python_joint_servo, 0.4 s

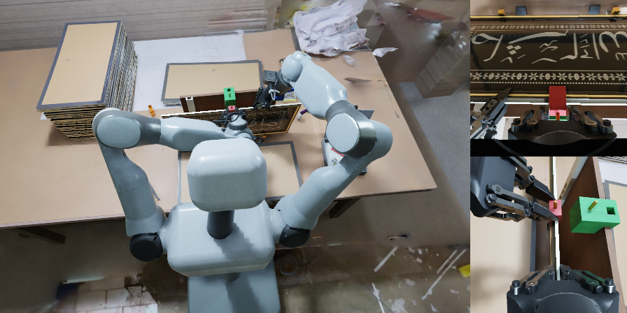R joints -80 -67 38 92 88 2 -61, 503 -162 316, 17 41 -90, 98 1 20, 10. L joints 99 87 -97 -111 9 18 70, 494 -75 344, 83 0 -56, 0 100 -1, 28. Camera -193 -37 1215, 47 -3 -88, -9 -100 -1
right.servo_j([-1.395, -1.169, 0.670, 1.601, 1.540, 0.027, -1.069])
right.gripper.move(0.010)
left.servo_j([1.730, 1.511, -1.688, -1.937, 0.152, 0.308, 1.217])
left.gripper.move(0.028)

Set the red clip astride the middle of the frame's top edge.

right.gripper.move(0.000)
left.servo_j([1.727, 1.510, -1.690, -1.938, 0.148, 0.306, 1.218])
left.gripper.move(0.038)
